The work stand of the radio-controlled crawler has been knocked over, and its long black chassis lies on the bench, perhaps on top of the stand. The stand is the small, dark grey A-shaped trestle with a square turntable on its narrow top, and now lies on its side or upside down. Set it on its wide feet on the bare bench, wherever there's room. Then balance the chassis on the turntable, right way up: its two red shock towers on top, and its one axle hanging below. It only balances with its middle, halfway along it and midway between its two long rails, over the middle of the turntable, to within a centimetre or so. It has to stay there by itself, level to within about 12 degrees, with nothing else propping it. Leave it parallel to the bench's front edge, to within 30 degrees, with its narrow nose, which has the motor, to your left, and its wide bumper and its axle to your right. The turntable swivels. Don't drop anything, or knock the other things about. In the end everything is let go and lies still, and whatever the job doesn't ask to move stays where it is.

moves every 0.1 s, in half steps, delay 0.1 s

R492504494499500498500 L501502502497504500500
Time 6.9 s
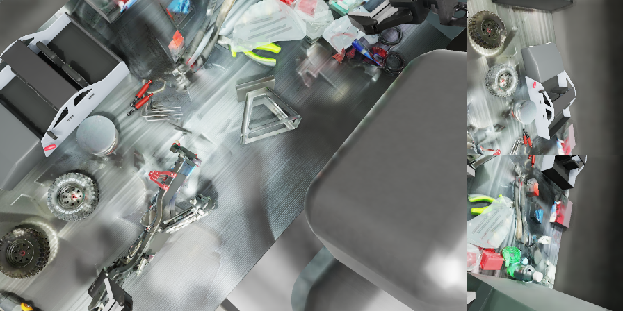C579 R544664356428556540545495589107e632635266 L435668231457558569585499553107e533638155

R481508487497502497500 L504504505494506500500
R473506484497502497500 L504506505494506500500
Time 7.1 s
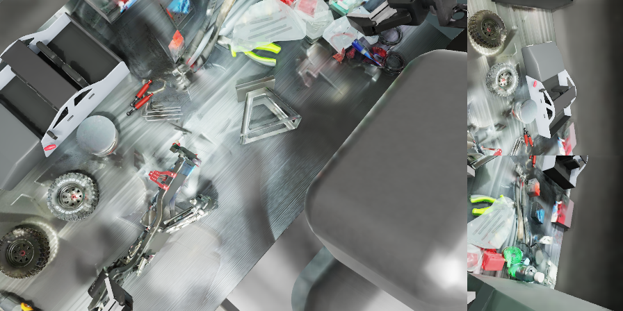C579 R543665355429558540546495589107e631636266 L436668232458559569585500552107e532638155

R471506482497500497500e519492534 L505504506494508500500e469472461
R473506484497500497500e524488540 L504506505494508500500e462468456
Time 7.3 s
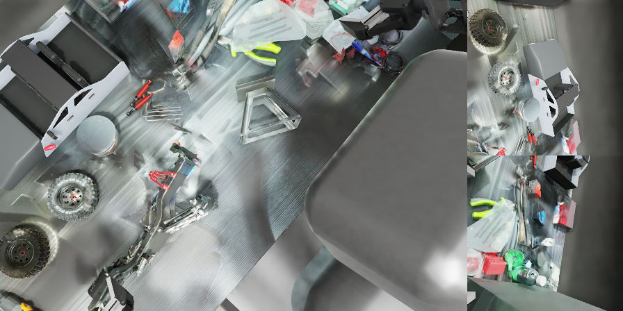C579 R540666354430559540547496588107e632636268 L436668232460560569587500550107e530637153

R479510481496500495500 L504510499493508498500
R476508481497500497500 L504508502493508498500
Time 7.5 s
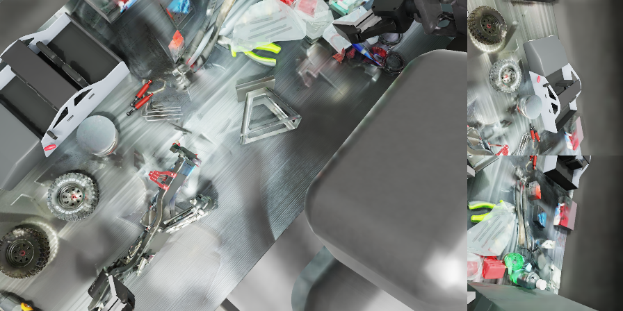C579 R538667352431560540547496588107e634636272 L436669233462561569588501548107e526634149

R471506482497500497500 L504506505493508498500
R473506484497502497500e500510534 L504504505494508500500e470482478
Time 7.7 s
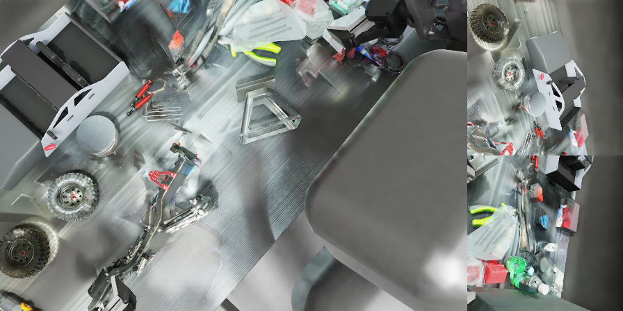C579 R536668351432562539548497588107e633637274 L437670233464564568589502545107e524633147

R470504484497500497500e500510537 L504504507496508501500e470480478
R476508484497500497500 L504508502494506500500
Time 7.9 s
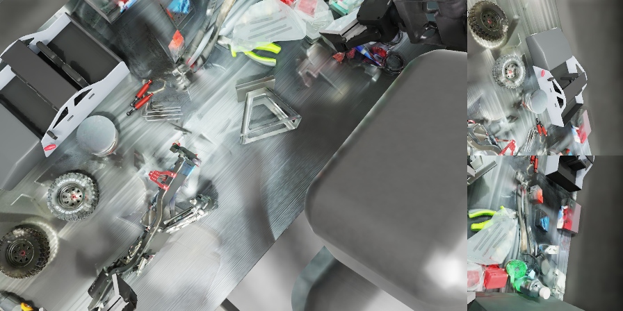C579 R533669349433563539549497587107e633638277 L437670234466565568590503543107e521632145

R473504484499500498500 L505508503493506498500
R473506484497502497500 L504506505493508498500
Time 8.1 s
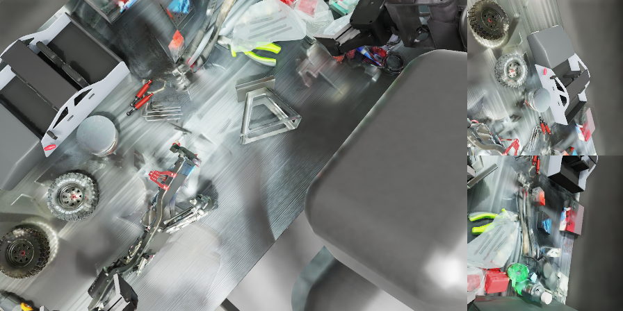C579 R531670348434565539549497587107e631640279 L438671234468566568591503541107e519631144

R471506482497502497500e482524531 L504502507494508500500
R470504484497500500500e485520534 L504504507496508498500
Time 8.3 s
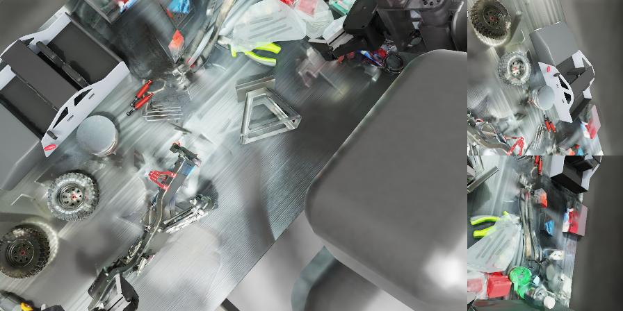C579 R529671346436566539550497587107e629643281 L438672234470568567592504538107e516630143

R475508487497500497500 L505504506496508498500e473486487
R475508487496502495500 L505506506494508500500e470484486
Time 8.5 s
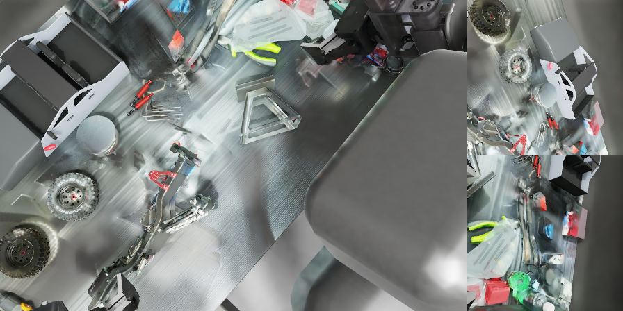C579 R526672344436567538550498587107e627645283 L439672235472569566593504536107e514630142

R471506485e473526526 L503506503494508500500
R471502485497502500500e478518527 L504506505494508500500
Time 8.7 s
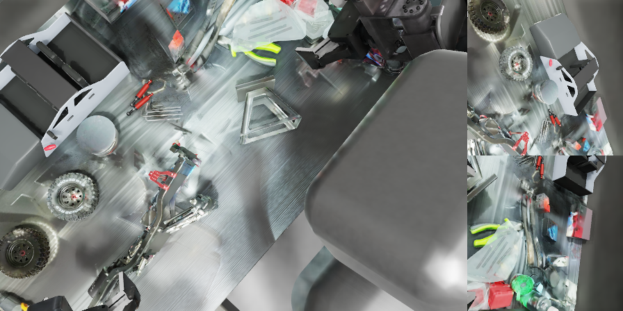C579 R524673343438569538551498586107e624648285 L439672235474571566594504533107e511628141

R477510486 L504508505494508500500
R474508488497502497500 L504506505494508500500
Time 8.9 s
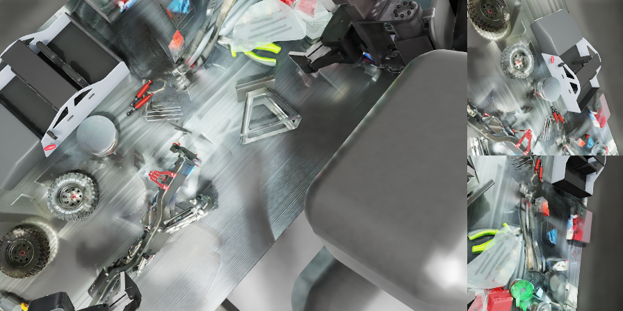C579 R522673341439569538551499586107e622650287 L439673236476572565595505530107e508628140

R474510483496502495500 L504506505493506498500
R470506484496502498500e461526516 L504506505493506498500
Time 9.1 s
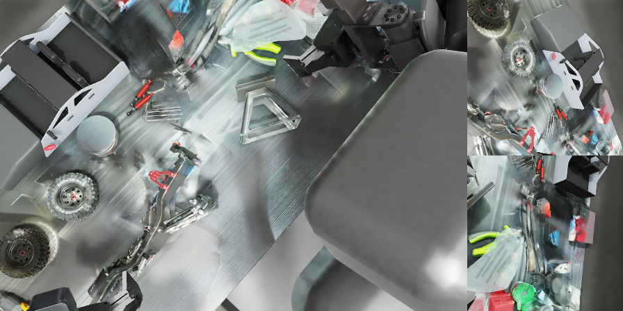C579 R520675340441571538552498585107e618653288 L440674236478574564596505528107e506627140

R471506485e468518518 L504504507496508498500e469486492
R477510491497502497500 L505504506496508498500e468482491
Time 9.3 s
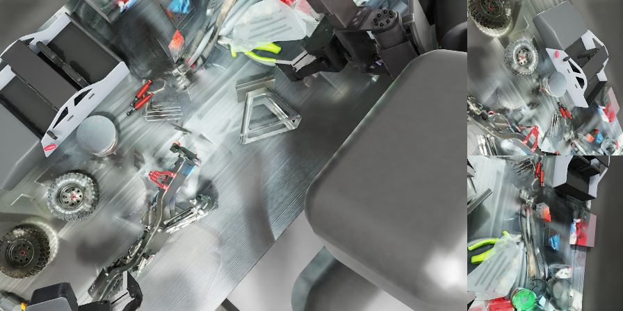C579 R517675338441572537553499585107e613656288 L440674237480575563597505525107e503627139

R476510484496502495500 L501506502494508500500
R470506484496502498500e459518511 L503506503494508500500
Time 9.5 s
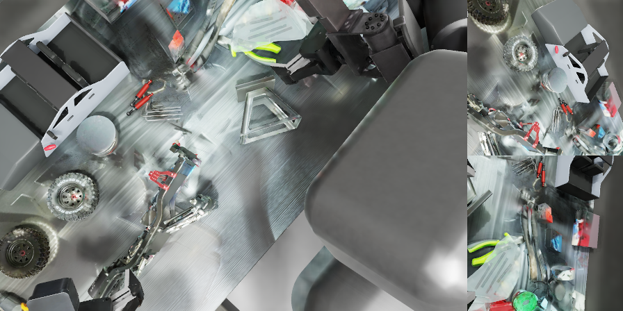C579 R515676337443573537553499585107e610658288 L441674237482576562597505522107e500625139

R471508485496502498500e473512521 L503508503494508500500
R475510487496502495500 L504506505494506500500
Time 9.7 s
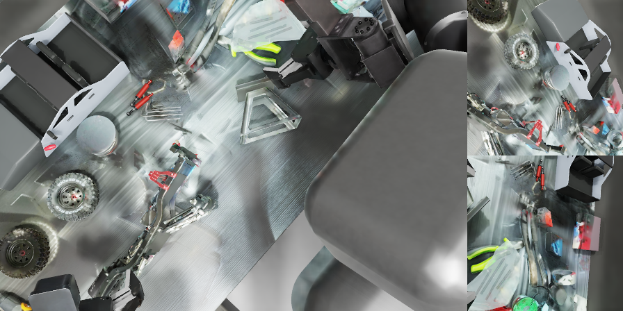C579 R512677335444574537554500584107e606659289 L441675238484577561598505519107e497625138

R475510487 L504506505493506498500
R473510484496500498500 L505504506494508500500
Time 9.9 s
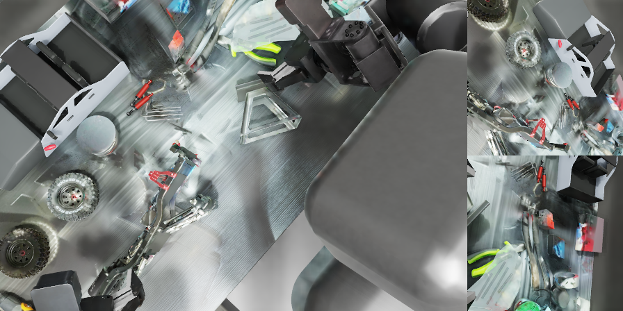C579 R510678333445575536555499584107e603661290 L441676238485579560598505517107e495624138

R476510484496502495500 L504504507494508500500
R474510485496502495500e471510512 L504506505494508500500
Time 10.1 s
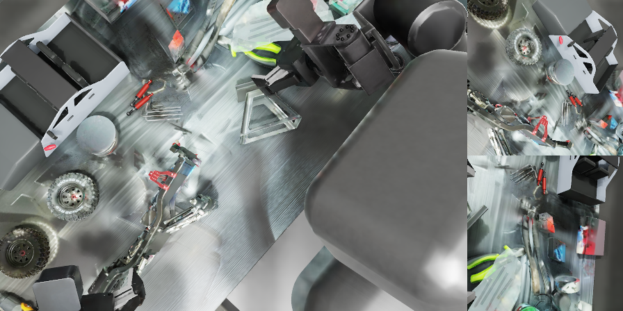C579 R508679332446576536555500583107e600662291 L442676238487580559599505515107e492624139

R473512484495504497500e472508511 L502506506494508500500e465484499
R476514484493504495500 L504506505494508500500e465482499
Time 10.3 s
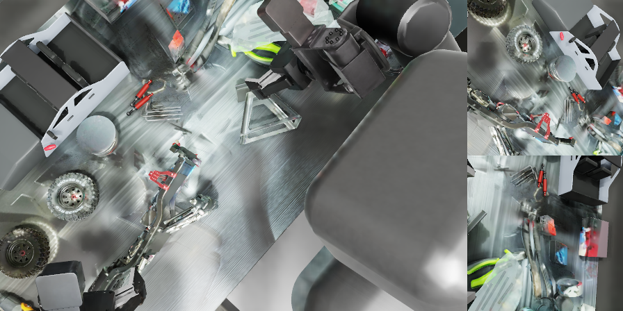C579 R505680331448578535556500583107e597663291 L442677239489581557599505512107e489623139

R474514483493504495500 L503506503493508498500
R473512484493504495500e480504520 L503506503493508498500
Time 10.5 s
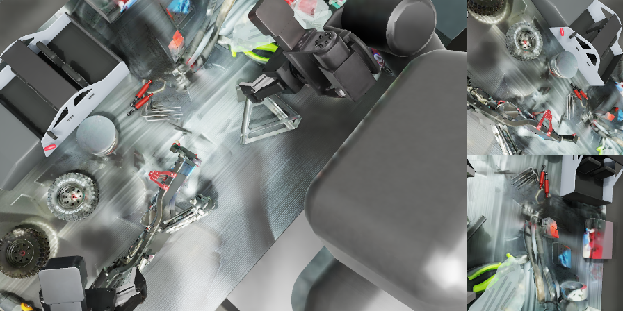C579 R503681329450580535558500582107e594663291 L443677239491582556599505509107e485621139

R474510483493502495500e493500535 L502506506494508500500
R477514486495502494500 L505508506494508500500
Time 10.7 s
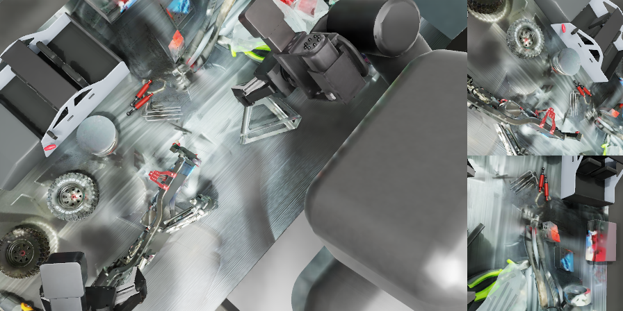C579 R500682327452581533559502581107e591664292 L443678240492584554600505506107e482621139

R481510487496502495500 L504506505496506498500
R481512487492508494500e510490563 L505508506493510498500
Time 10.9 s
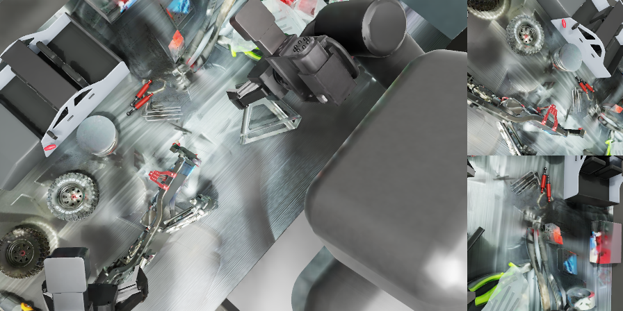C579 R499684326454583533560502580107e590664295 L443679240494585553600505503107e479620140

R482518489486512491500e548448686 L508512509487516498500
R486526491488510484500 L509514511485518497500e426470522
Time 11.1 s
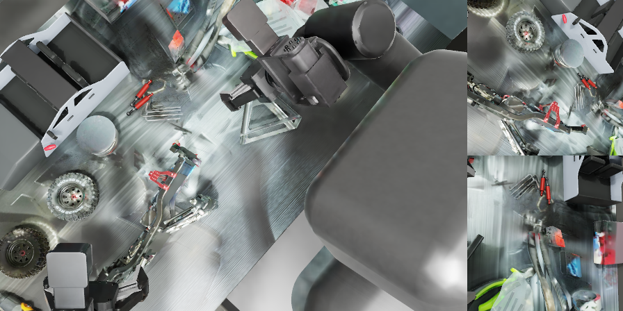C579 R496684325456585531564505577107e591662304 L444679241497586550600504499107e475619141

R495522497494506487500e503418677 L504508507492512499500
R504526507490514482500e478416643 L505510509487516501500
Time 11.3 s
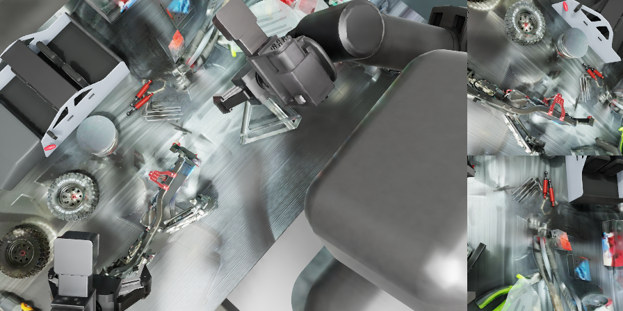C579 R494686323460588528566506575107e594655324 L445681242500589547600503493107e468616143

R504526505483520480500 L513518512482524497500
R501514510492512488500 L505512512486518499500
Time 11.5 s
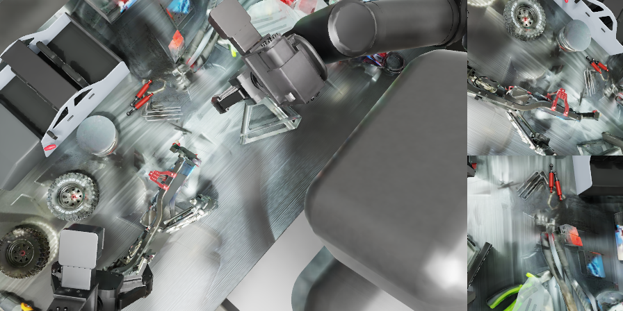C579 R495689323468592524571507570107e592647336 L447682243504591542599502486107e463613145

R506512513492512491500 L502512509486516499500
R513516512485518486500 L508514512485522497500
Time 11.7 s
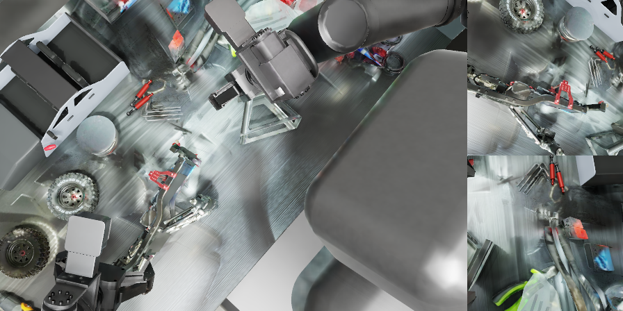C579 R495690324473594522575506566107e590643342 L448683244508593537598500480107e454607150

R510512515490516488500e486468533 L501512507486518499500
R509508516492514491500 L493514495484514503500
